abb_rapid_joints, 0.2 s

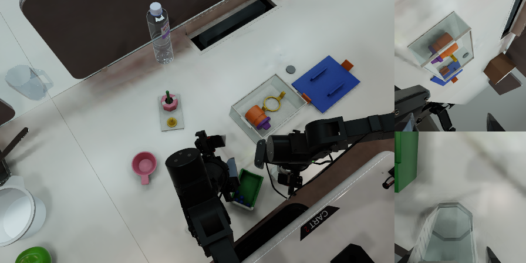R joints 54 110 83 -62 2 13, 208 -13 47, -1 -1 -100, 67 -74 0, 56. L joints -12 74 59 -30 38 -94, 318 128 193, 37 -72 -59, 79 -9 61, 59. Camera 206 291 772, 30 -21 -93, -57 -82 0
T_ROB_R: MoveAbsJ [54.5,110.0,82.8,-61.6,1.9,13.2], vmax, fine, tool0;
T_ROB_R: g_MoveTo 55.5;
T_ROB_L: MoveAbsJ [-11.8,74.4,58.5,-30.3,38.4,-94.1], vmax, fine, tool0;
T_ROB_L: g_MoveTo 59.4;

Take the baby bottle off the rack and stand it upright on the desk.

T_ROB_R: MoveAbsJ [54.6,109.1,85.0,-64.8,2.1,13.7], vmax, fine, tool0;
T_ROB_R: g_MoveTo 54.6;
T_ROB_L: MoveAbsJ [-11.5,76.3,59.0,-28.9,37.2,-87.8], vmax, fine, tool0;
T_ROB_L: g_MoveTo 53.9;
